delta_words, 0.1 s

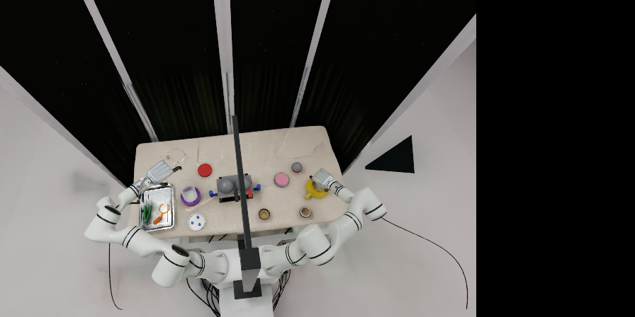R 418 1291 589, 0 100 0, -66 0 75, 81, tips -21 74 137, -33 141 151, -43 76 115, -55 77 96, -72 81 90. L -332 1111 557, 41 90 16, 69 -42 59, 90, tips 15 69 140, 28 143 154, 28 82 89, 43 83 79, 60 85 70. Camera 1340, -2 86 51, 100 2 0

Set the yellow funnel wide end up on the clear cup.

R left 5 up 24 away 2 tipaway 1 tipleft 1 close 17i500500500 L right 29 up 7 near 4 tipaway 1 cw 1 tipright 6 open 6t500500500i500499500
